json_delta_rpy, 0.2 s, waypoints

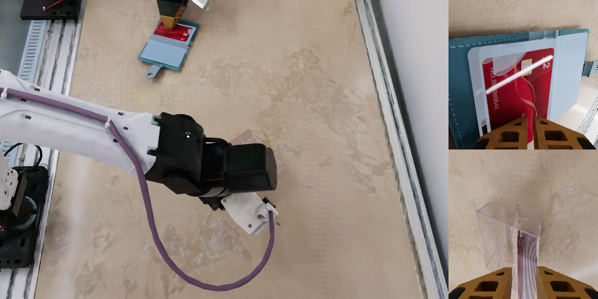R 420 -276 104, 35 31 -88, -70 -54 -47, 15. L 270 170 26, -19 -67 -71, -20 -69 70, 0. Camera 382 -537 753, 2 44 -90, 100 -3 1

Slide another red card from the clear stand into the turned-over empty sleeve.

{"right": {"position": {"x": 8.8, "y": -1.0, "z": -10.1}, "rotation": {"roll": -0.2, "pitch": -0.3, "yaw": -0.8}, "grip": 0.16}, "left": {"position": {"x": 1.0, "y": 1.7, "z": -6.4}, "rotation": {"roll": 2.5, "pitch": -0.5, "yaw": -1.1}}}
